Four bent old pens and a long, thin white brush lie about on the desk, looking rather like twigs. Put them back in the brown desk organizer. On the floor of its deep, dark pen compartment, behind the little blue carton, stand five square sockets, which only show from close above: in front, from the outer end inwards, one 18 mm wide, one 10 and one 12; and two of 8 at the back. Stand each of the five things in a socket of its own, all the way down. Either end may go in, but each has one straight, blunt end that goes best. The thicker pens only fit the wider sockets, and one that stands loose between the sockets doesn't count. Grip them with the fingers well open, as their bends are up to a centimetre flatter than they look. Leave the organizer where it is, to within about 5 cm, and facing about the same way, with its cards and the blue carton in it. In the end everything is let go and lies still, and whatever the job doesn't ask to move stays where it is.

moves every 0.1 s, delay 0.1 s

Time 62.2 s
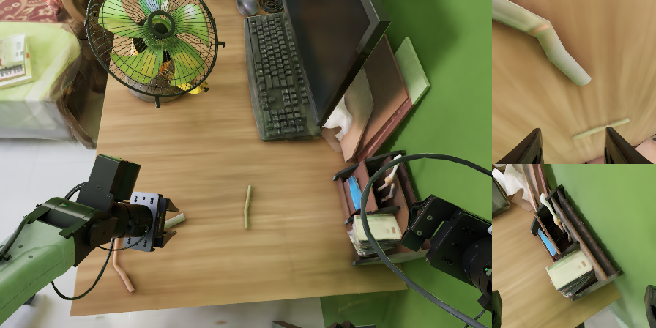C564 R571596276523576561590507458098 L465654289542589519506476597043

R502504495499506503500 L476500479485487501500
R502504495499505502500 L481498482488489500500
R502504496499505502500 L483497485489490500500
R501504496499504502500 L482497487490490500500
R502504496499504502500 L484496488491491500500
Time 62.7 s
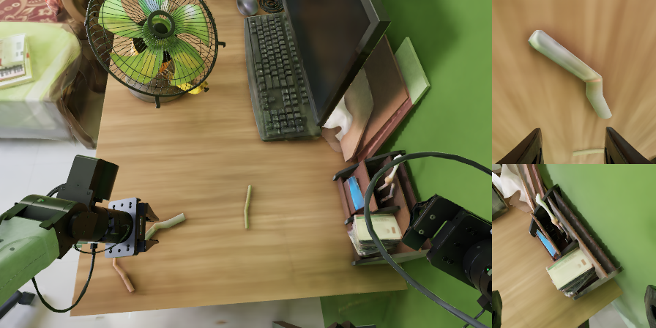C564 R571596275524577560588509454098 L456656284539592511490493599043

R501504496499504501500 L490496490494494500500
R501504497499503501500 L492496491495495500500
R500502498 L492497493495495500500
R501501499 L490497494495495500500
L489497494495494500500
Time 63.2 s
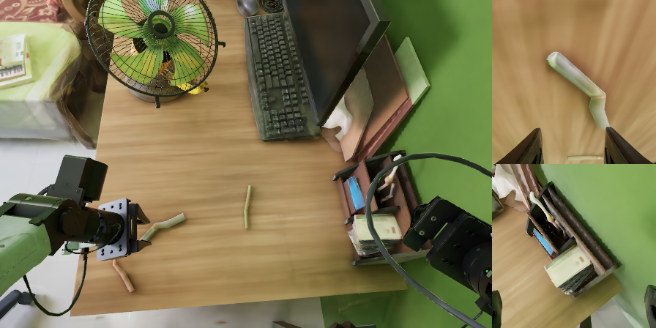C564 R571597274525577558586509451098 L452656283538592509482498598043

L489497494495495500500
L493497493495496500500
L496497493496498500500
L498496493497499500500
L498496493497499500500
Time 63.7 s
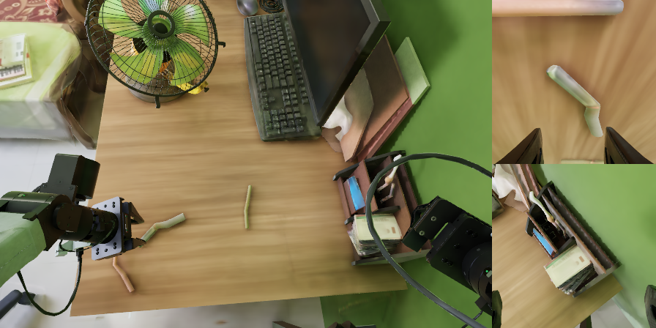C564 R571597274525577558586510450098 L449657284537592508478500598043

L498496493497499500500
L498496493
L498497494
L499497496
L500497498
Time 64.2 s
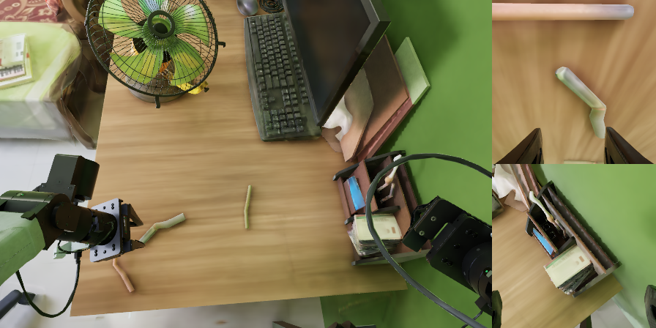C564 R571597274525577558586510450098 L449657282537593506478503597043

L500497500
L500497501
hold
hold
hold
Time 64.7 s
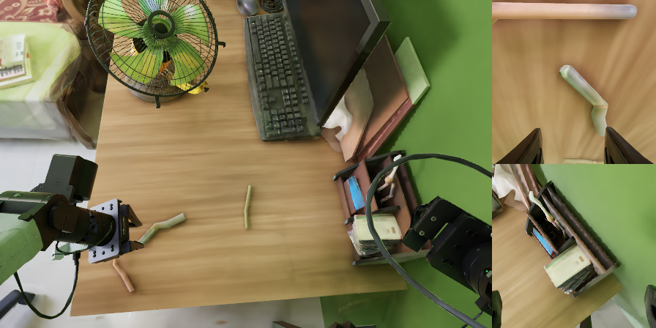C564 R571597274525577558586510450098 L449656282537593506477503597043

hold
L500503500
L500506500
L500509500
L499512500
L499513498
L499516497
L500517497
L500519497
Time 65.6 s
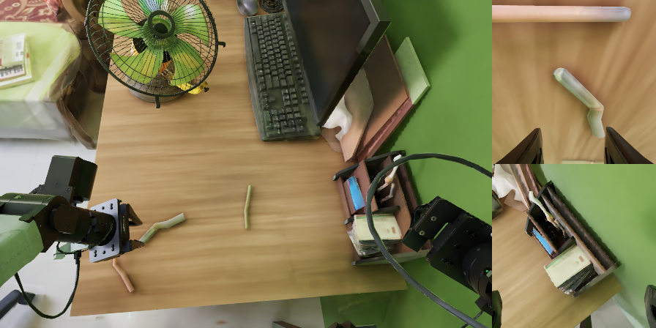C564 R571597274525577558586510450098 L449657282537592508477501597043

L499519497
L499517497
L499516497
L500517497
L500518496
